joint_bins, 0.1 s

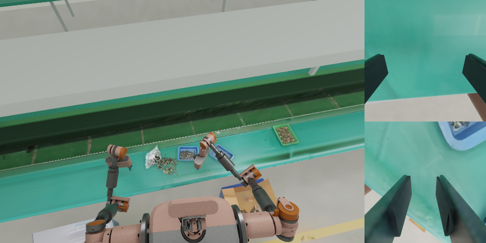R joints 145 -92 -128 -72 35 117 -12, 444 -117 52, -1 1 -100, 81 -59 -1, 24. L joints -114 -85 104 -109 -13 132 -19, 446 409 87, -2 0 -100, -1 -100 0, 78. Camera -81 31 1386, 56 -3 -83, -9 -100 -2

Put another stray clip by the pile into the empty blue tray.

129 123 126 131 127 127 129 78 128 128 128 128 128 128 128 255
